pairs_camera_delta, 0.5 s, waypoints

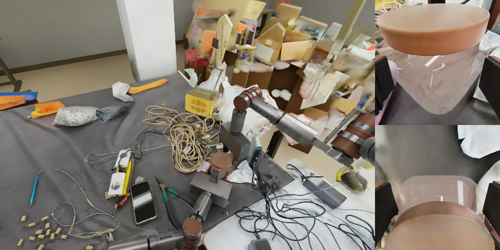R 191 139 795, 2 76 65, 39 59 -70, 67. L 130 204 766, 41 -36 84, 91 27 -33, 67. Base. Camera 691, -1 -76 -65

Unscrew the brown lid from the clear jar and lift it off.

R: position x=-2 y=-3 z=+3 rotation rx=+0.1 ry=-5.9 rz=-4.8 grip=-6 | L: position x=+0 y=+0 z=+0 rotation rx=+0.0 ry=-0.1 rz=+0.0 grip=-1 | base forward=+0 left=+0 turn_left=+0.0
